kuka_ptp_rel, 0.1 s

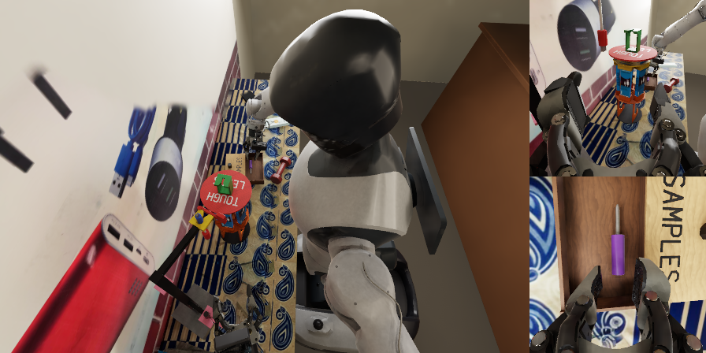R joints -16 -10 -18 -73 -101 -36 -49, 307 -432 36, 8 59 -80, 97 13 19, 33. L joints -4 21 31 -119 56 -44 59, 256 254 374, 37 -92 16, -93 -37 0, 68. Camera 168 380 1055, 5 -57 -82, -100 -9 0

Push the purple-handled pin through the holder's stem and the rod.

R: PTP_REL {A1 -0.25, A2 -0.28, A3 -0.07, A4 0.20, A5 0.32, A6 0.27, A7 0.28}
R: GRIP(23.7)
L: GRIP(68.1)
